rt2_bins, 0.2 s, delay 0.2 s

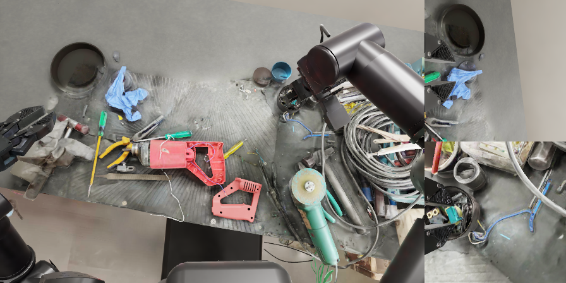R 536 -198 52, 15 1 -99, -55 83 -7, 25. L 374 439 221, 75 -33 -58, -38 -92 3, 27. Camera 215 24 866, 19 2 -98, 9 -100 0

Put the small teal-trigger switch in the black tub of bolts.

0 128 128 128 127 129 130 166 128 128 128 128 128 128 189
